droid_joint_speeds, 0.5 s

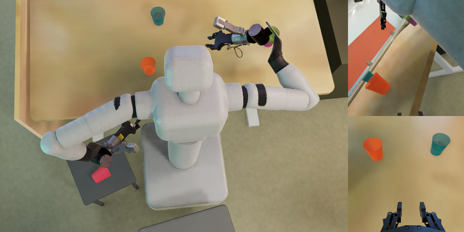R joints 2 59 -8 -119 29 38 51, 371 -147 185, 29 71 -64, 93 -36 2, 33. L joints 54 68 41 -96 43 -24 65, 86 227 25, 74 -64 -20, -56 -41 -72, 32. Camera -450 96 1760, 29 -3 -96, -9 -100 0

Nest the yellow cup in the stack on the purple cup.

[0.89, -0.61, -1.09, 0.07, -0.67, 0.25, 0.25, 0.54, 0.17, -0.07, 0.00, 0.36, -0.89, -0.44, -0.42, 0.55]
